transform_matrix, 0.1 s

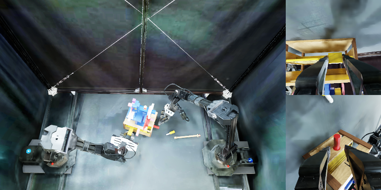R 195 -120 62, -59 42 -69, -68 20 71, 25. L 125 63 56, 67 -22 -71, 30 95 0, 24. Camera -214 21 1231, 45 -3 -89, 0 -100 3
right matrix: -0.439 -0.677 -0.591 0.195 -0.883 0.203 0.423 -0.120 -0.167 0.707 -0.687 0.062; gripper: 0.025
left matrix: -0.675 0.304 0.672 0.125 0.215 0.953 -0.215 0.063 -0.706 -0.001 -0.708 0.056; gripper: 0.024

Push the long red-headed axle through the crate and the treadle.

right matrix: -0.438 -0.677 -0.592 0.195 -0.884 0.202 0.423 -0.120 -0.167 0.708 -0.686 0.062; gripper: 0.026
left matrix: -0.674 0.305 0.672 0.126 0.223 0.952 -0.209 0.065 -0.704 0.009 -0.710 0.049; gripper: 0.013
